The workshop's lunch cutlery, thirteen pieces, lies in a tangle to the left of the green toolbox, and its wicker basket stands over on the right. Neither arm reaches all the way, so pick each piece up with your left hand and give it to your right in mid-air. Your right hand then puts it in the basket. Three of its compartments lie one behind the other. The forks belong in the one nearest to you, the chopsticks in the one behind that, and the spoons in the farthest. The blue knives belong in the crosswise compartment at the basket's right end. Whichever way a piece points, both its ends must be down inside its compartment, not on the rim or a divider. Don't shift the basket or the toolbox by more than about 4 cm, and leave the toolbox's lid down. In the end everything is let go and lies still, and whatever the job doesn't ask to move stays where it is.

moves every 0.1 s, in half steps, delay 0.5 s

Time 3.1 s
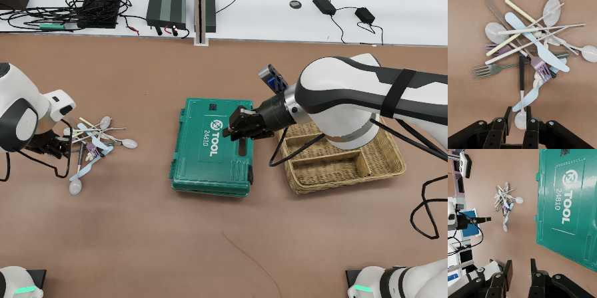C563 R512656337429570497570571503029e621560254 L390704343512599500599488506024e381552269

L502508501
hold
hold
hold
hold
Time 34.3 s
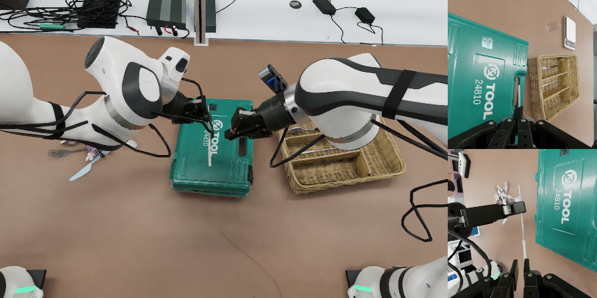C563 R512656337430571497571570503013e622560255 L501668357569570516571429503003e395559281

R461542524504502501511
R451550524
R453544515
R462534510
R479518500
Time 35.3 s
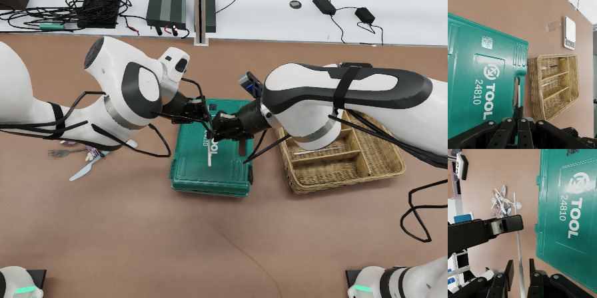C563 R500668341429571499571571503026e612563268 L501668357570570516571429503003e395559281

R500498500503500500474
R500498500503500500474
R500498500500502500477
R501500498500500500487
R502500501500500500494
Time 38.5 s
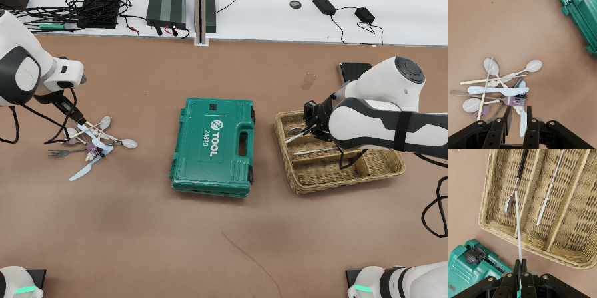C563 R575684357481598511547519414005e624559255 L402684361519598496573483434026e382551263

R509506505497506497494 L486506507502506504500
R502500504 L495502503
R497500503
hold
hold
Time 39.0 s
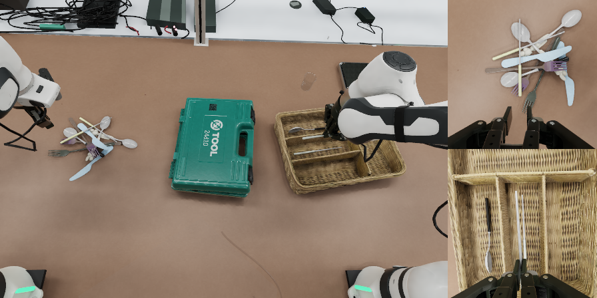C563 R595695362498600500520501402005e624561266 L377692363501600499560499420026e379551268

R497522503 L510518513495500496491
R497544503 L520534525489500491491
R497572503 L534566540479500485494
R500582503 L542582547476500482500
R502572501 L534586532482500487500
R502556504 L522580514488500492500
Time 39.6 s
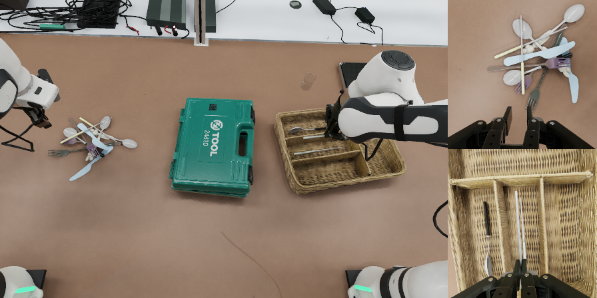C563 R595696362499600499518500402005e625562269 L376693364500600499558500419024e378553271

R500530503 L510550498
R499518502 L503530500
R499508502 L500510500
hold
hold
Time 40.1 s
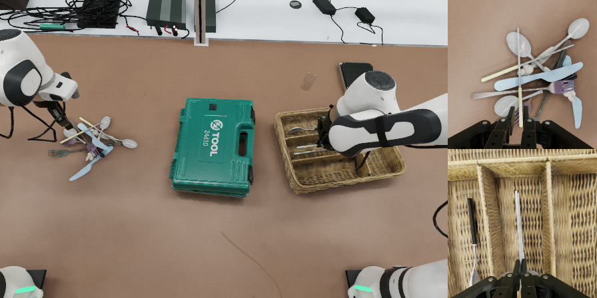C563 R595713362499600499518499402005e624566281 L384711371511598484557480421017e373562292

hold
hold
hold
hold
hold
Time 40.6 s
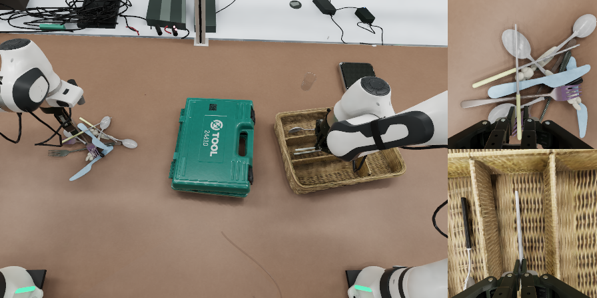C563 R595717362499600499518500402005e624568285 L385717371512598482557479421017e372565297

hold
L499506502
R500504500 L497512503
R500504500 L497514503
R500504500 L502512501
R500502500 L503510500
R500504500 L501510498
R500506500 L500510500
R500506500 L500508500
L501506498
R500502500 L501506498
R500504500 L500506500
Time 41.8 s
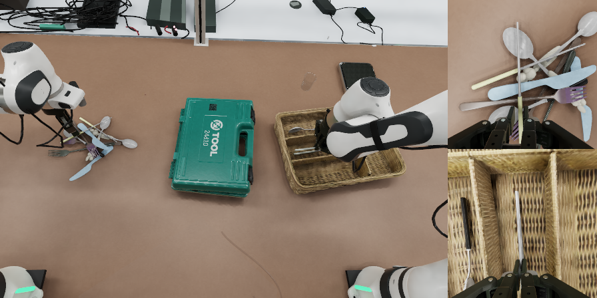C563 R595718362499600500518500402005e624568286 L385720371512598482557479421017e372567299

R502502501
R499500502
hold
hold
hold
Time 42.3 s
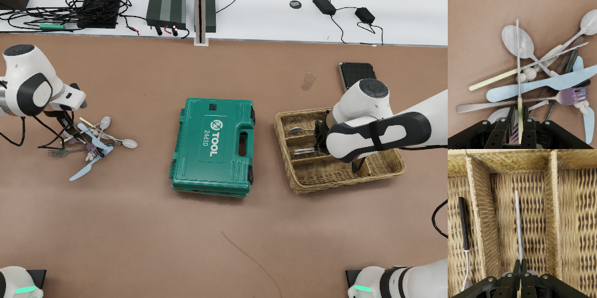C563 R595719362499600500518500402005e624568287 L385722370512598482557479421017e371568300

hold
R503500500500498500514 L500500500501500498484
R503500500500498500510 L500500500501500498484
R503500500500498500510 L501500498500500500487
L503498500500500500495
R498484499 L501480498500500500495
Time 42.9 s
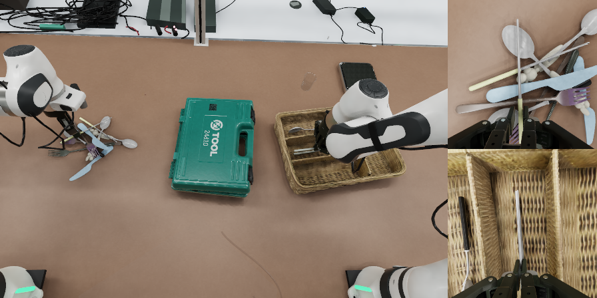C563 R595719362499600500518500402005e624569287 L385722371512598482557479421017e371568300

R498470499 L498462499500500500495
R498432499 L498416499
R500410497 L500386497
R500394494503492505500 L509366492497490495495
R498396493506482508500 L516368487494482489495
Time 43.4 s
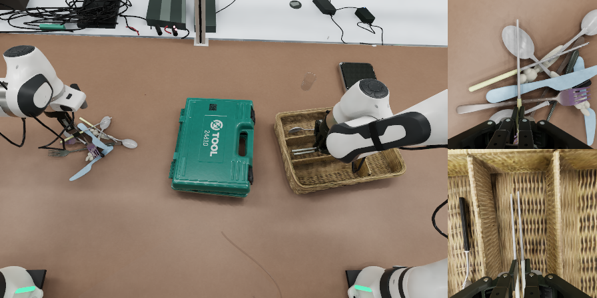C563 R595719362499600500519500402015e624568285 L385722371512598483557479421006e372567299

R489400491511472515500 L548390481493478483495
R477400490513464519500 L575404475493476483495
R453410484513462522500 L608440461495474485495
R440420478514464520500 L619464457493474486495
R421440472514464520500 L624486454495474485495
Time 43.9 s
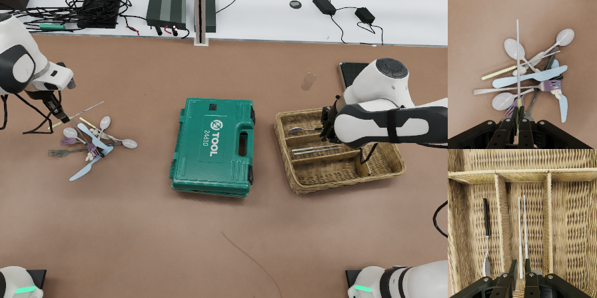C563 R595696363496600503525504403015e625562267 L387693370516597482562476425006e375557282

R414452468514462520500 L622488460495474485495
R405470469514462520500 L620486458495474485495
R403476472514464520500 L622486457495474485495
R401482470514464520500 L623488458495472485495
R404480470516464519500 L623488455495472485495
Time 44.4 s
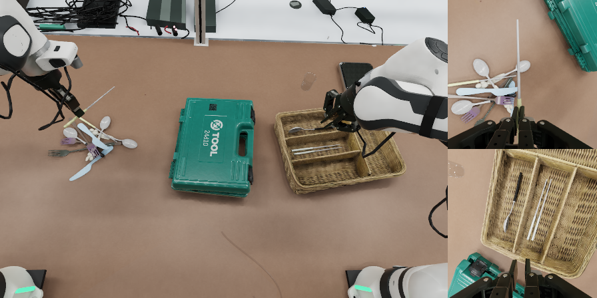C563 R584674360479597511551520417015e626559249 L410678362533593482573463442006e380552269

R403478472517464520500 L623486458495474485495
R402480473516464522500 L623486458496474486495
R400482475514464520500 L622488460496474486495
R402482476514464520500 L623488458495472485495
R399478473514464520500 L622490460493472483495
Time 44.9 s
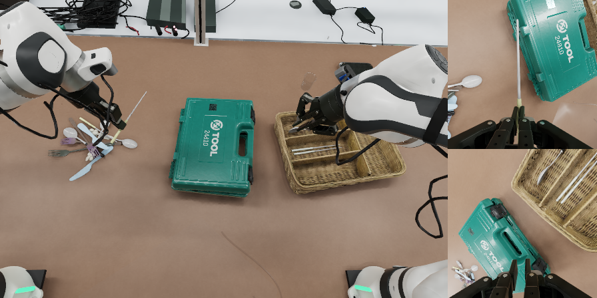C563 R558666351459590512572540443015e629559244 L443674351549586487578450463006e385551263

R402478473514464520500 L623488461495474485495
R413482478514468517500 L612490465495476488495
R422486480513472516500 L599492471496478489495
R448490487506482511500 L564496484497486492495
R467492493505490507500 L540498490500492494495
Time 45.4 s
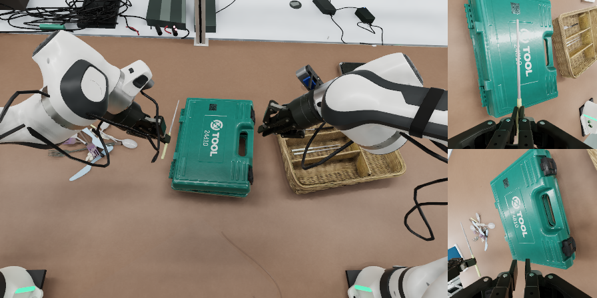C563 R532660343440580506577559476015e628559248 L476670339563578496577437486006e389552261

R490498499503496503500 L514498499
L504498501
hold
hold
hold
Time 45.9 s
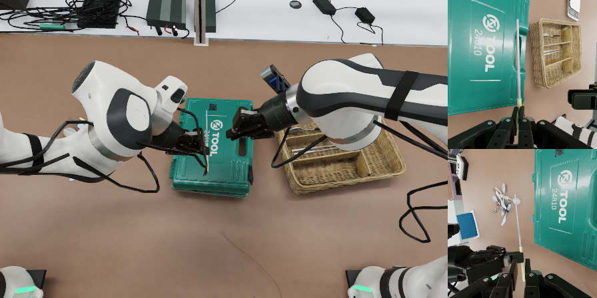C563 R512656337430571498571570501015e623559255 L500668331570571504571430502006e393553266

hold
hold
hold
hold
R492512509500500500509
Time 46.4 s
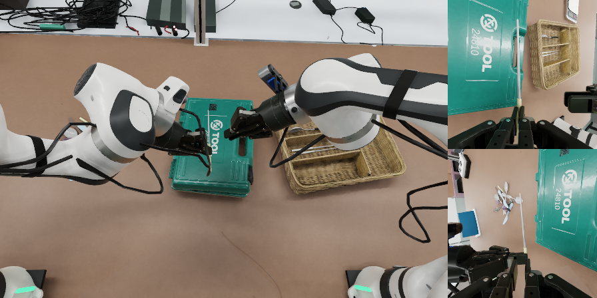C563 R512656337429571497571571502015e623560255 L501668331570571505571429503006e394554267

R482522518502500501509
R462538526503500500506
R451548524
R451544514
R462534507
R476516503
R484508500
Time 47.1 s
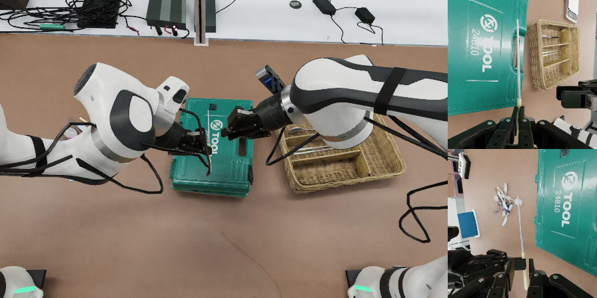C563 R509659339429571498571571503024e620560259 L501668331570571505571429503006e394554267

R492504501
hold
hold
hold
hold
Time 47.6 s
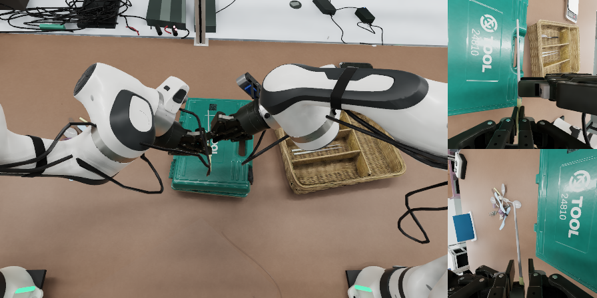C563 R500668341430571498571570503023e611563268 L501668331571571505571429503006e394554267

hold
R498498499502500501476
R500500500502500501476
R500500500500500500479
R502500501500500500489
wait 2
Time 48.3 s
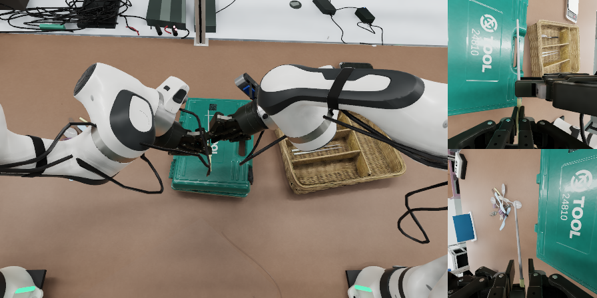C563 R500669341429571498571571503022e611563268 L501668331571571505571429503006e394554267

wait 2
L500500500500500500516
L500500500500500500516
L487488497500500500514
L474476496500500500505
R516500500 L438454499496496505500
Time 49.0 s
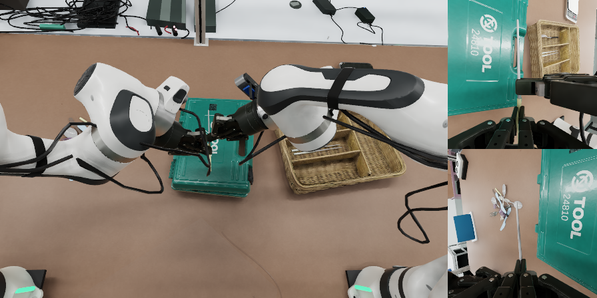C563 R499669341429571499571571503003e611563268 L501668331571571506571429503006e393554266

R533500505 L409444501493490508500
R575500514495512493496 L388482520489478519500
R602500522488526487496 L386524534484468528500
R619506521484538478496 L393558550480464533500
R618508520483544477496 L398556554481464531500
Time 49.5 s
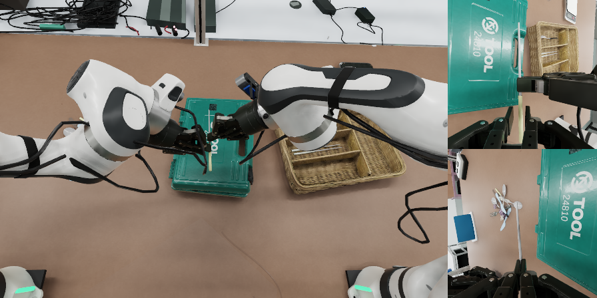C563 R500669342429571499570571503003e612563268 L498665331570571506571429503021e392553262

R616516521481546476496 L399558550483464532500
R616518521481546476496 L400558549483464532500
R618522522481546476496 L399558550482464530500
R616524521481546476496 L397558552482464530500
R614530521480544475496 L400556551483464532500
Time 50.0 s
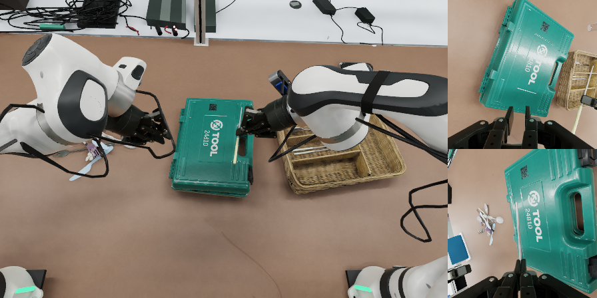C563 R523670347437578507575563481003e619561261 L470666340553584512579447531021e389551252

R614534524481544473496 L400556551483464532500
R609538523481546476496 L410550549484468528500
R609540523481546476496 L419544541486472525500
R607548523481546476496 L448524527490482518500
R605550525481546473496 L470514516495488512500
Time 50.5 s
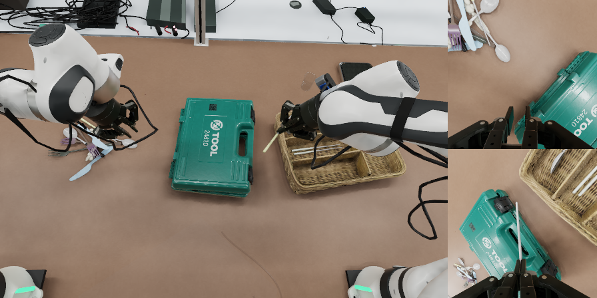C563 R554676354460590514568540439003e625559254 L443682352524597510573476564021e386553269

R590548522483540477496 L489504506499494504500
R580540521486536480496 L494500500
R552526516492524488496
R532516509495514490496
R509504502497506497496
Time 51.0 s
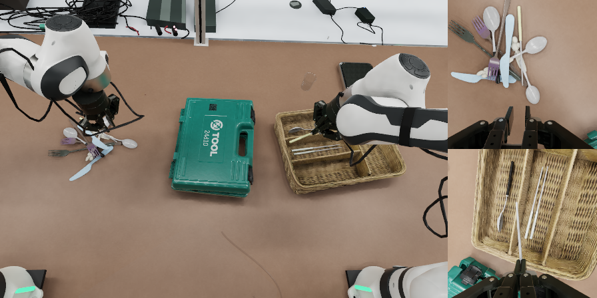C563 R584687359486599508540513409003e625560257 L423693362502600500557499582021e380559286

R503500503
hold
hold
hold
hold
